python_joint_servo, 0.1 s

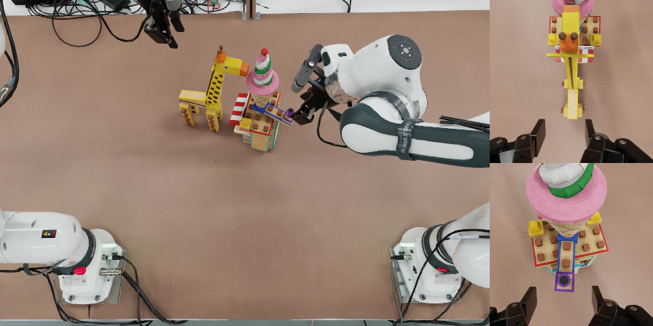R joints 42 -16 6 -144 14 154 -26, 358 -119 285, 22 37 -90, 89 -46 3, 67. L joints -1 -1 -30 -98 -10 101 77, 478 202 429, -3 -19 -98, -97 26 -2, 50. Camera -89 23 1038, 35 1 -94, 0 -100 -1
right.servo_j([0.726, -0.281, 0.099, -2.512, 0.245, 2.681, -0.453])
right.gripper.move(0.067)
left.servo_j([-0.013, -0.021, -0.518, -1.712, -0.181, 1.767, 1.337])
left.gripper.move(0.050)

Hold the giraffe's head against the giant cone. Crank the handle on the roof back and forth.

right.servo_j([0.720, -0.238, 0.115, -2.469, 0.237, 2.681, -0.411])
right.gripper.move(0.066)
left.servo_j([-0.083, 0.093, -0.586, -1.498, -0.008, 1.611, 1.175])
left.gripper.move(0.049)
